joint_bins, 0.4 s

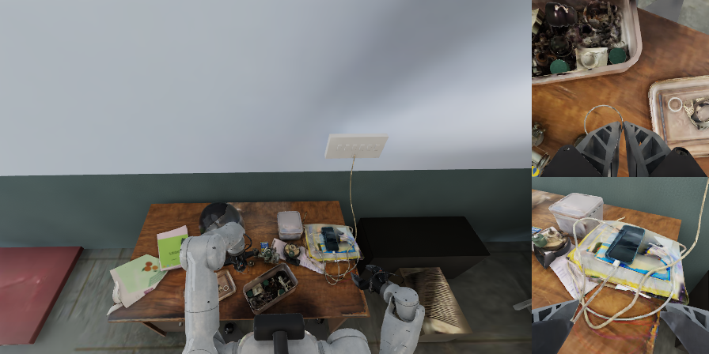R joints -111 -67 138 -113 -2 38 70, 354 -412 180, 74 30 -60, 38 -93 0, 79. L joints 147 88 -98 -87 -32 -41 -27, 394 146 125, -21 -7 -98, -35 94 0, 2. Camera -71 31 1301, 68 -1 -74, -2 -100 0

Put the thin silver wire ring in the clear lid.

128 128 128 128 128 128 128 255 136 102 134 126 163 130 141 0
